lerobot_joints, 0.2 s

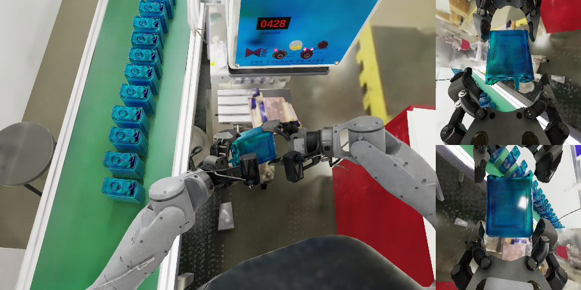R joints -57 -26 60 -105 -88 -46 -17, 444 -164 187, 36 83 -42, 74 2 67, 105. L joints 50 -72 -46 -111 85 -42 -40, 435 -85 199, 44 -75 -49, -75 -2 -66, 120. Camera 200 38 920, 35 -10 -93, -28 -96 0
{"right_j1.pos": -57.1, "right_j2.pos": -26.0, "right_j3.pos": 59.9, "right_j4.pos": -105.2, "right_j5.pos": -87.5, "right_j6.pos": -45.7, "right_j7.pos": -17.1, "right_grip.pos": 87, "left_j1.pos": 49.6, "left_j2.pos": -71.7, "left_j3.pos": -46.4, "left_j4.pos": -110.6, "left_j5.pos": 85.2, "left_j6.pos": -42.3, "left_j7.pos": -39.6, "left_grip.pos": 100}

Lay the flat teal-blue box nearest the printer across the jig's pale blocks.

{"right_j1.pos": -57.1, "right_j2.pos": -26.0, "right_j3.pos": 60.0, "right_j4.pos": -105.3, "right_j5.pos": -87.3, "right_j6.pos": -45.7, "right_j7.pos": -17.2, "right_grip.pos": 67, "left_j1.pos": 49.8, "left_j2.pos": -71.5, "left_j3.pos": -46.5, "left_j4.pos": -110.8, "left_j5.pos": 85.0, "left_j6.pos": -42.3, "left_j7.pos": -39.6, "left_grip.pos": 100}
